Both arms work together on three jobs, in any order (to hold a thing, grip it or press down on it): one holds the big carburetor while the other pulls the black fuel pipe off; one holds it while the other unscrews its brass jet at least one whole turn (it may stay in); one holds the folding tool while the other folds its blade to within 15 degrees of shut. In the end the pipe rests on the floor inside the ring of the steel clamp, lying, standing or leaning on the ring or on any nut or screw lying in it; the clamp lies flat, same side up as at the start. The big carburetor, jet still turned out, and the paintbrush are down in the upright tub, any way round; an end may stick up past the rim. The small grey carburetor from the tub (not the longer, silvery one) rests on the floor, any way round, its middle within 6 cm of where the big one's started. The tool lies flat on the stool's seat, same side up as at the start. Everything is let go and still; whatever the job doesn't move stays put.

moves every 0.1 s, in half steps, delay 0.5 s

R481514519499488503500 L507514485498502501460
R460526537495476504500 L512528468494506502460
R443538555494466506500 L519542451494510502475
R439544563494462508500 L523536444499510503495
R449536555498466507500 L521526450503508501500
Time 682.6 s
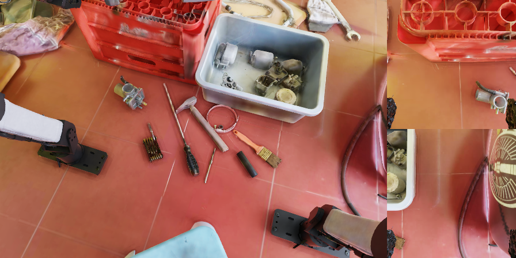C566 R608600316517587547595499469094 L420599378516586548594502466094

R447534556500466506500 L521526455503508501500
R442532560500462506500 L519534456501506504500
R444530557500464506500 L517534458499504504500
R444534557498464507500 L517534456499504503500
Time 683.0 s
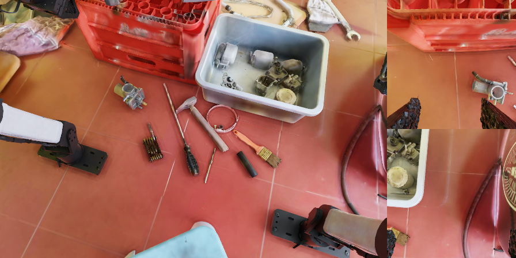C566 R602604321510589545598500480094 L422606373517590541592500462052

R440536559499462509500 L516536454501504502500
R444532553499464509500 L515534457501502502500
R440534554499464509500 L517536458501502502500
R437532557499462509500 L517538464501502502500
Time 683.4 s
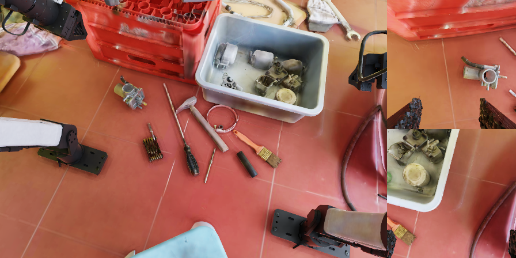C566 R594610329499590543600502497094 L427613364519591536589500455051

R440524554501464508500 L514538468501500502500
R439522557501462510500 L518538477501498502500
R438518559503460509500 L521540487503498501500
R439514557503462509500 L521538493
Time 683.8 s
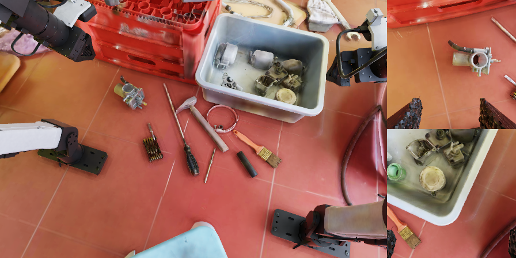C566 R586616337489591539599506513094 L430620355519593531586499449051

R435518556503462509500 L522538503504496501500
R432522555501460510500 L523536511506494498500
R437518549501464510500 L522532516508494497500
R430522543499460511476 L522532522506494498500
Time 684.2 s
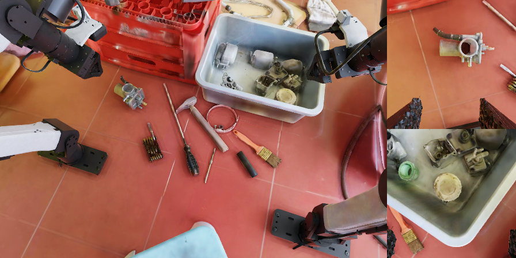C566 R578623345480592532595510529094 L434628349519595527583499445051

R424526537498460513476 L526532527506496498500
R427522527498462511488 L524530528506496500500
R421526516496462512500 L525530530506496500500
R417528511496460512500 L524528532508496497500
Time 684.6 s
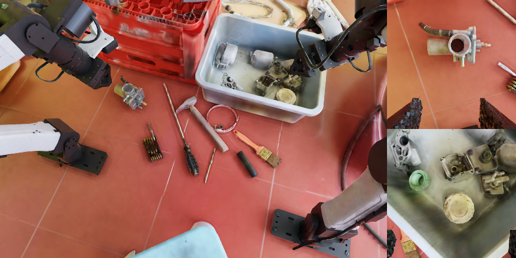C566 R569628354472592527588513546094 L437635347518595524582499443051

R420524508496462512500 L521526531508494497500
R415530506496462512500 L519524530508494497500
R411532501494460513500 L518522528508496499500
R417530499494462513500 L517520526506496500500
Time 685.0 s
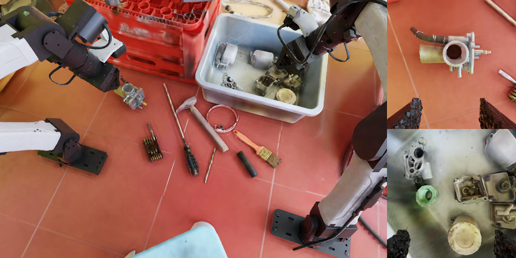C566 R560634361465591522578516560071 L441641349518595524582499443051

R423536497491468511500 L513512519506496500500
R435538489489474510500 L507504514506496500500
R444538485486478509500 L501500508506496500500
R451532487488480508500 L498500507
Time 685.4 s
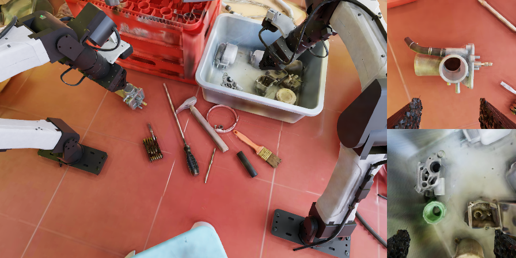C566 R548639365459590515566517573071 L444646352518595525583499444051

R464518487490486508500 L498502505
R471516483487490506500 L498500505
R475516481487492506500 L497500503
R475520481487494505500 L497500503
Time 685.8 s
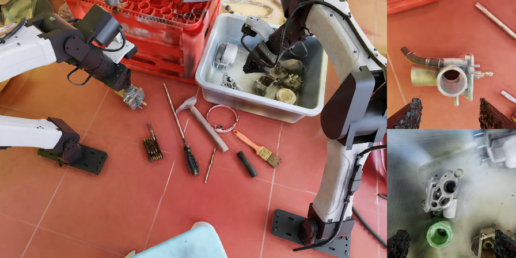C566 R538645367455589508554519582071 L446648354519595526583499444051

R476524479487494505500 L497500503
R476522481487494505500 L497502503
R477524482487494505500 L497502503
R478528484487496505500
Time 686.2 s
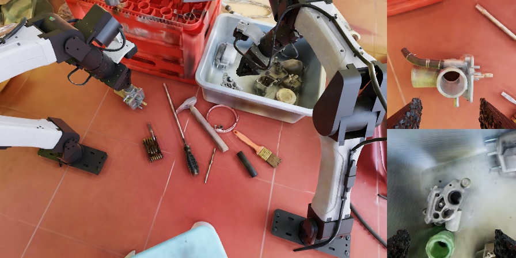C566 R534649368454589505549521585071 L446648354519595526583499444051

R480524484487496505500
R480514486489496506500
R483510487491496505500
R485508486491496505500
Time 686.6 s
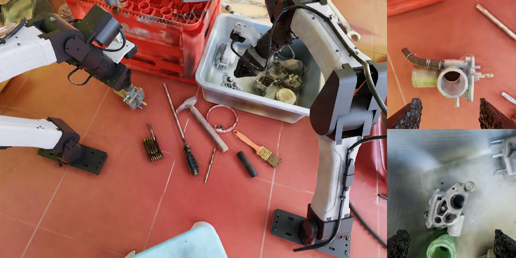C566 R533651367454589503548522585071 L446648354518595526583499444051

R485508486491498505500
R485508486491498505500
R485508486491498505500
R485508486491496505500
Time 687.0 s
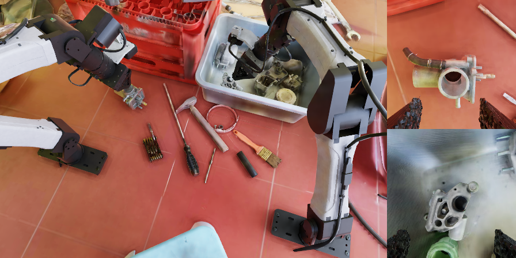C566 R532653367454589501547523585071 L445648355518595527583500445051

R485508486491496505500
R485506488493498504500
R488504489493498504500
R490502489493498504500
R490502489493498504500
R490502489493498504500
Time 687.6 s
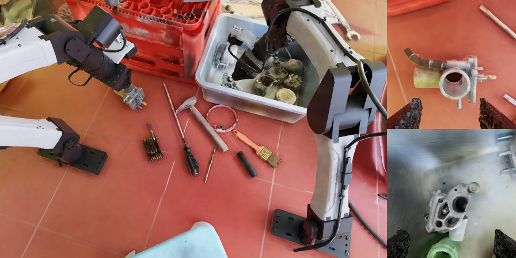C566 R531653367454589500547524585071 L445648355518594528584501445051

R490502489495498504500
R492502490495498504500
R492504490494498502500
R494504489494498502500
R494504489494498502500
R494504489494498502500
R495504491494498502500
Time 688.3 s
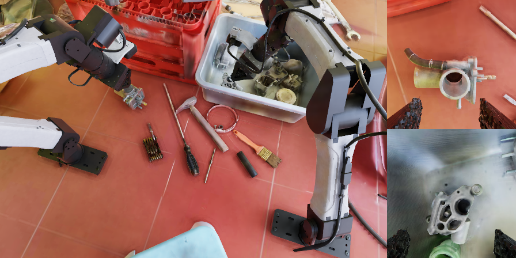C566 R531654367453588500547525585071 L445648355518594528584501445051

R495504491494498502500
R495504491
R497500491
R497500491
R497500491
R497500491
R497500491
R497500491
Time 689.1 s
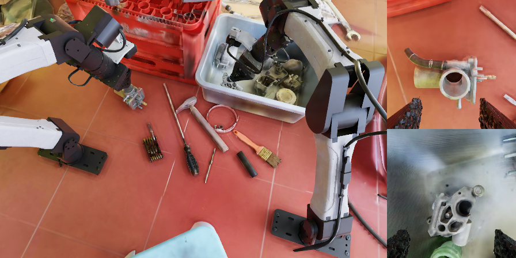C566 R530654366453588499546526585071 L445648355518594528584501445051

R497500492
R499500492
R500500494
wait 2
R495516498 L503514501
R490532497498502501500 L503530503
R487550498 L506542504
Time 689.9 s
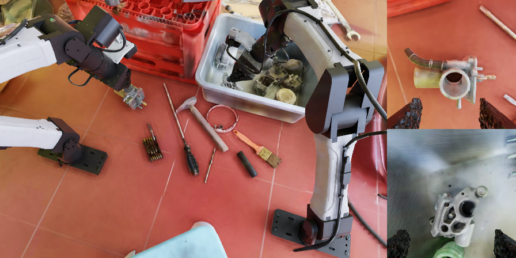C566 R530654366452588498546527585071 L445648355518594528584501445051

R484562503 L507544508
R487538513504504501500 L510528511
R488536519507506502500 L510526511
R489536518507506502500 L508526512
R492534513504506501500 L504526507
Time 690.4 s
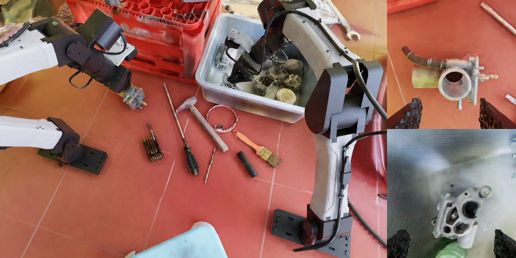C566 R529656364452588496545529585071 L445651354517595527584501445051

R490530514504506501500 L504528507
R491528516504506501500 L504524507
R492532513504506501500 L504526507
R495528510504506501500 L504520505
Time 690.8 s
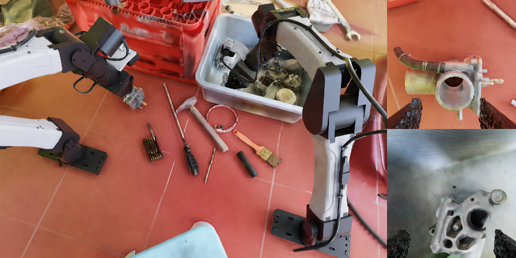C566 R527662363452588495545529585071 L446656355518594528583500445051

R495526510 L504512507
R493524511 L502508506
R492524513 L501506504
R493524511 L501508504
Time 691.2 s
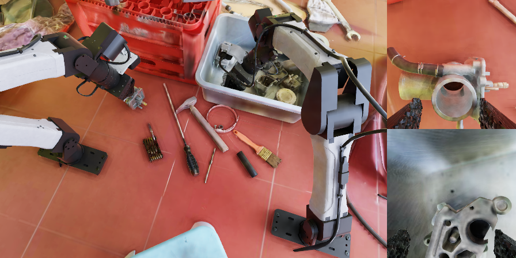C566 R526666364452588496545529584071 L446659355518594528583500445051

R495522510 L501508502
R498518507 L501508502
R498516507 L501508502
R500514506 L499508503
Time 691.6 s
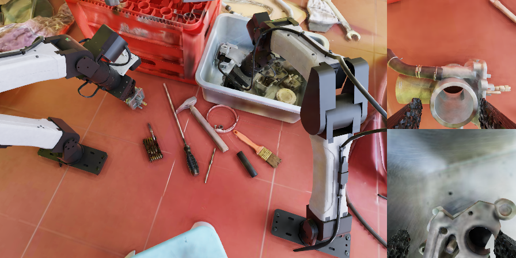C566 R525668364452588496546528584071 L446660355519594528583500445051

R500512506 L499508503
R500512506 L499506503
R500512506 L499506503
R500512506 L499506503
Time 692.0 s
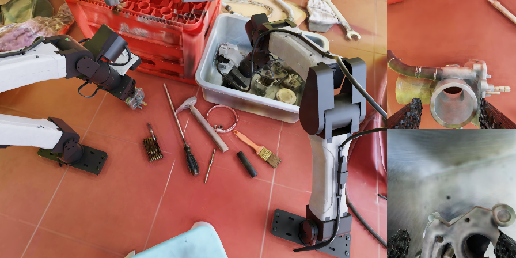C566 R524670364452588497546528584071 L446660355519594529583500445051

R500512506 L501504502
R500512506
R499510504
R499508504
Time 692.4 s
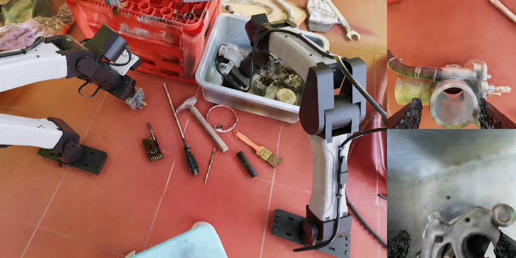C566 R524670364452588497546528584071 L446660355518594528583500445051

R499504504
R501502504
R503502503
hold
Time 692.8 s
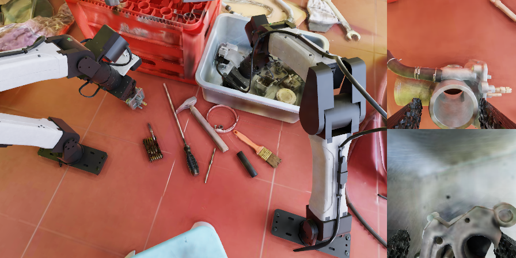C566 R524671364452588497547528584071 L446661355518594528583500445051

hold
hold
hold
R503502501499500498460 L497502499498498501460
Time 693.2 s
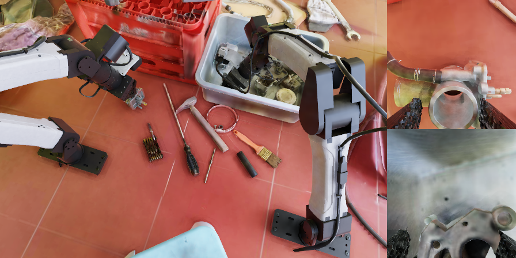C566 R524671364452588498547528584071 L446661355518594528583500445051

R503500501499500498460 L497502499498498501460
R501500502499500498460 L496500499499498503469
R503500501499500498460 L495500498498498501469
R503500501499500498460 L496500499498498501469
L495500498
L496500499
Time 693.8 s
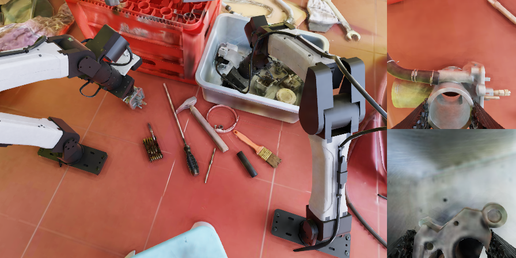C566 R524671365452588498547528584058 L447661356519594528583500445033

R514478504 L495478498
R528456507 L495456498
R539420508500504500490 L484424501
R548384509503506501490 L476394510
R544368506504514501490 L460394520506498494490
R534360501505520502490 L441412518506500494490
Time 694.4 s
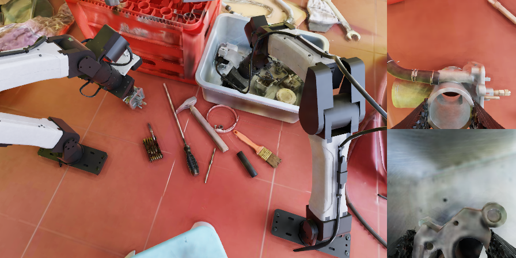C566 R524671365452588498547528584058 L447661356519594528583500445033

R522358490503524501490 L429434508504504494490
R513370489505520502490 L453452499501510496490
R504356486510524503490 L458452502504514492490
R497350478510528505490 L455448511507514489490
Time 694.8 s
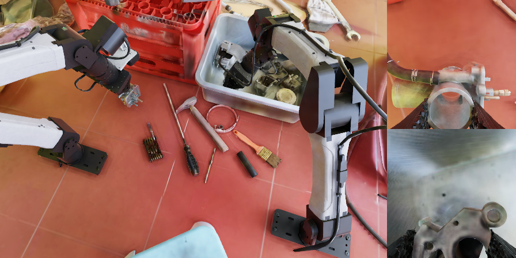C566 R527665367452588498549529582058 L444654356515595526585501447033

R489342474510534505490 L439444519511510488490
R491364480512526504490 L460446514511512490490
R471384464514522504490 L468448511513518489490
R457404447512522504490 L462448513513518487490
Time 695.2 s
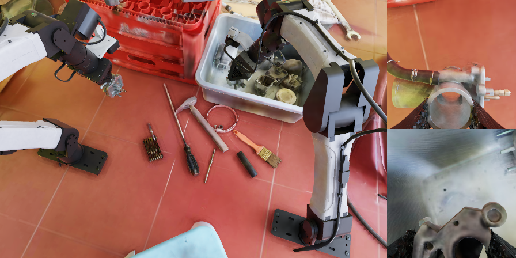C566 R529657367453588499555530578058 L433649359512596527588503452033

R444414435511524502490 L445444519513514487490
R455420461516520505490 L463448517513514489490
R445430451511518509460 L479454513511518490490
R445446451511518509460 L485460512509518489490
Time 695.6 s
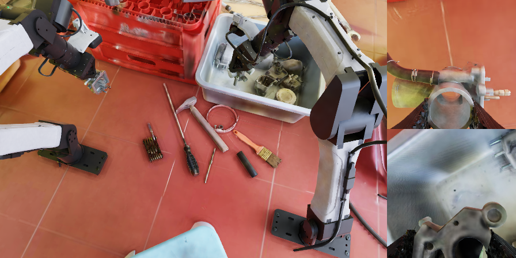C566 R528644365453588506566531569058 L421646361512596526588502453033

R443448452517522507460 L475460513509514489490
R455438473522518507490 L484460514511512490490
R444446479520518508490 L501462510511512490490
R438452492522520509490 L515466506511512490490
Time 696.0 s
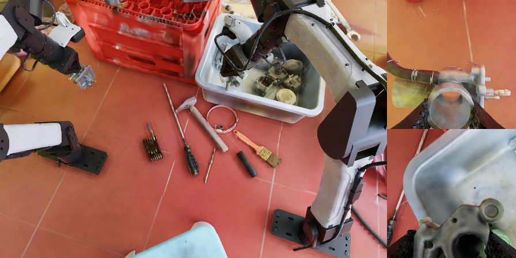C566 R521638356455589509572530563057 L411643363513595528588502453033

R430458488522522507490 L516466505509510490490
R443454494522518509490 L515466506509508490490
R441460506522518509490 L515466506509506490490
R438462521523522511490 L515466506511506490490
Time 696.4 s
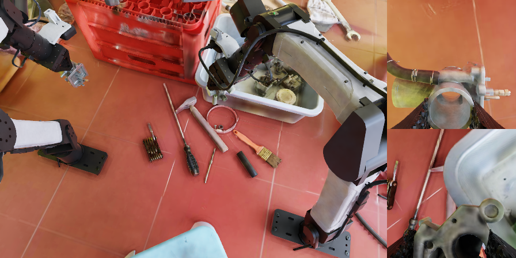C566 R512639345457590509576531558057 L406642364514595527587501451033

R425468528525522511490 L513468506511506490490
R436470528521518512490 L513468506509506490490
R429482535518516511490 L513468506509506490490
R427482546521518512490 L513468506509504490490
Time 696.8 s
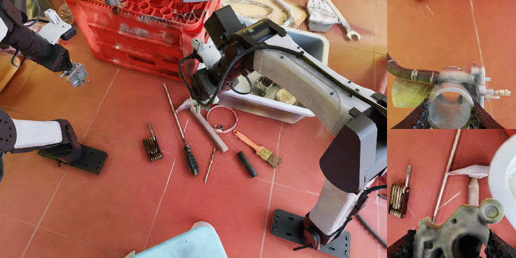C566 R501641339458590510579530554057 L406642364515595527586501449033

R413480555524520513490 L513468506509504490490
R426468549524516513490 L513468506509504490490
R421464546524514515490 L513468506509504490490
R419466549524516515490 L513468506509504490490
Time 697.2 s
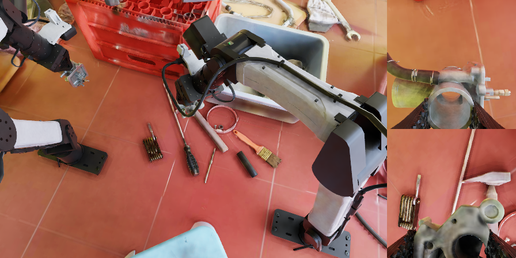C566 R492644337460590514582529549057 L406642364515595527586501449033

R409470554524518515490 L513472506509504490490
R426468549522514514490 L510480503508504493490
R424470545522514514490 L506488500505502496490
R423470547522516514490 L504490499
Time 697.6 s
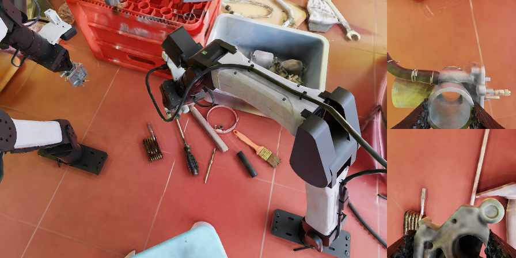C566 R482650339462591516585528545057 L406642364515595527586501449033

R412472551522518514490 L504490499
R429468541521514512490 L504490499
R441480539518514511490 L503490501
R451488542516512509490 L503490501
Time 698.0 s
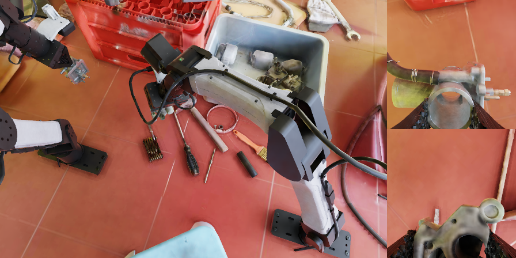C566 R471655341463591518587527542057 L407639365518594529585499448033

R449490549518512509490 L503490501
R459494546515510507490 L503490501
R470490536515508507490 L503490501
R475482532515506507490 L503490501
